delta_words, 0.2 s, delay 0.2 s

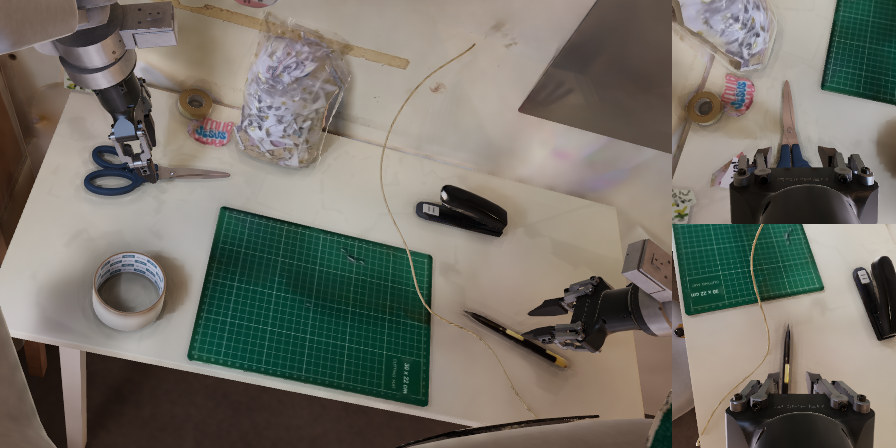R 487 799 416, -30 92 25, 36 -13 92, 30. L -20 807 588, 34 94 3, 13 -1 -99, 57. Camera 846, 23 81 54, 96 -27 0

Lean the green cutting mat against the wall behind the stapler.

R left 37 up 42 near 17 tipaway 11 ccw 5 tipleft 1 open 6 L right 40 up 10 near 13 cw 3 tipright 1 open 45
